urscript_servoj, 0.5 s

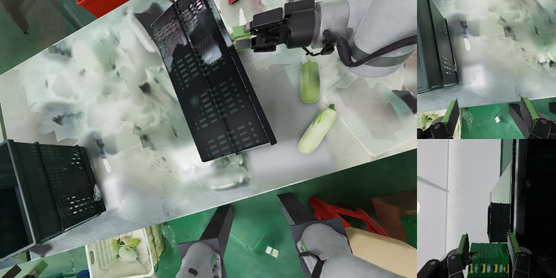R joints -65 46 73 -101 54 124 -27, 697 -128 421, 26 97 -3, 8 -5 -100, 59. L joints 11 -55 32 -138 11 112 35, 270 550 467, 47 2 -88, 1 -100 -2, 87. Camera 418 -84 857, 13 20 -97, -24 -94 -22
servoj([-1.1364, 0.8097, 1.2693, -1.7649, 0.9511, 2.1639, -0.4789]) # right
rq_move(85) # right
servoj([0.1946, -0.9530, 0.5631, -2.4016, 0.1972, 1.9471, 0.6148]) # left
rq_move(1) # left

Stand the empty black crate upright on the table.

servoj([-1.1604, 0.7769, 1.2170, -1.8006, 0.9515, 2.2001, -0.4710]) # right
rq_move(84) # right
